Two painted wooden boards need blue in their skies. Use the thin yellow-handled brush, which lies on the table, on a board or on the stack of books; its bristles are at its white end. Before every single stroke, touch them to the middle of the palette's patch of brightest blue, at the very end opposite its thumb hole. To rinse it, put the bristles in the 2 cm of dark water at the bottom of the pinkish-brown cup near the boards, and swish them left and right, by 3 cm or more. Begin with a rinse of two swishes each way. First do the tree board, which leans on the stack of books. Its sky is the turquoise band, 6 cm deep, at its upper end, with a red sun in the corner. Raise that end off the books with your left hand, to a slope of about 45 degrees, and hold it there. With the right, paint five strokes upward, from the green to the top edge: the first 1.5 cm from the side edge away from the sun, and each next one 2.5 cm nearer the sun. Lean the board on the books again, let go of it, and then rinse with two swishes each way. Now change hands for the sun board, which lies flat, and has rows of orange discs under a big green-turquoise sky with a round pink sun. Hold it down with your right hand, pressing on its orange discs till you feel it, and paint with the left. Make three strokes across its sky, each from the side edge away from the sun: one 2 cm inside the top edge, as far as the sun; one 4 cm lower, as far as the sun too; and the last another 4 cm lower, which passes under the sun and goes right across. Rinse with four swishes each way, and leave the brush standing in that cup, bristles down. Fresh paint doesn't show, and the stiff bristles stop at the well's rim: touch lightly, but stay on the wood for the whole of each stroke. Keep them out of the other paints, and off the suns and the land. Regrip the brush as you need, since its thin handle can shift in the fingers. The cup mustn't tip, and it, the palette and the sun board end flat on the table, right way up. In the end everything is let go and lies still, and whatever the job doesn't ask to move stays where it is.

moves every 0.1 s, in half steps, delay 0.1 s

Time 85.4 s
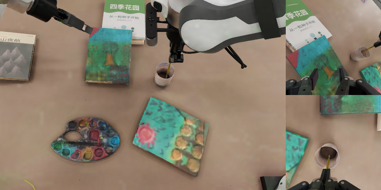C564 R536649352502600500499500600004e610522284 L469639372568573509557455432046e387519284

R452490493 L521400387530532547500
R439492492 L503436414518522531500
R437498491 L491464437511514523500
R462504490 L482492460504508513500
R484506492 L480508469500506509500
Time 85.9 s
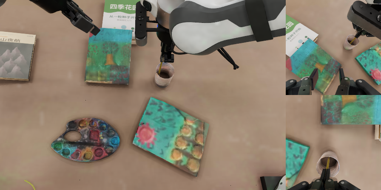C564 R528648351501600502498498600004e609523284 L477620357551585514552482417046e383512263

R536498491 L481516475499504506500
R578492488 L483516476497504505500
R589488489 L485514477497504505500
R590486485 L487512478498504504500
R565484486 L488508480
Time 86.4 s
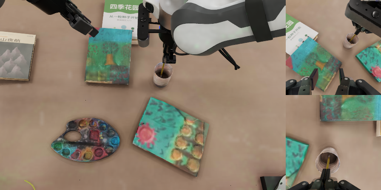C564 R533649352502600501500499600004e609523285 L475620356549586514552484416046e383512262

R543484486 L490502484
R491488487 L494498490
R449494490 L496498496
R436496490
R435502492
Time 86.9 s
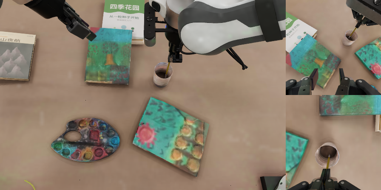C564 R534648352502600502499498600004e610522283 L474621353549586513551484416046e382511260

R459506493
R481506493
R530500499500500487497
R568496503503500477497 L504500502
R566494507506500470497 L504500502
